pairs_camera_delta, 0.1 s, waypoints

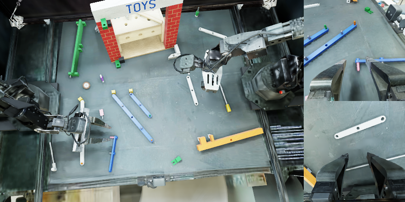R 203 -65 799, -5 38 92, 14 -91 38, 34. L -162 120 772, 89 22 39, -9 94 -32, 35. Camera 818, -1 -32 -95

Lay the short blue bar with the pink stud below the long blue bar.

R: position x=+31 y=-41 z=+20 rotation rx=-0.2 ry=+2.6 rz=+3.9 | L: position x=+3 y=+6 z=+6 rotation rx=+0.1 ry=+0.9 rz=+0.5 grip=+1
